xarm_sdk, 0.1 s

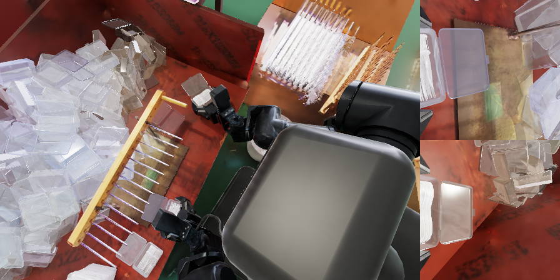R 400 -263 40, 86 -32 -40, -35 -94 0, 86. L 259 136 35, 66 7 -74, 11 -99 1, 89. Camera 171 38 798, 15 -22 -96, -83 -55 0
right.set_servo_cartesian([400.2, -262.6, 40.0, 179.5, -66.1, -19.8])
right.set_gripper_position(686)
left.set_servo_cartesian([259.2, 136.1, 35.1, 179.5, -41.9, 6.5])
left.set_gripper_position(712)

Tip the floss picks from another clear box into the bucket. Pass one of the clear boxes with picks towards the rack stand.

right.set_servo_cartesian([395.9, -264.0, 41.8, 180.5, -65.8, -19.3])
right.set_gripper_position(579)
left.set_servo_cartesian([261.2, 132.0, 37.7, 179.5, -42.1, 6.5])
left.set_gripper_position(581)
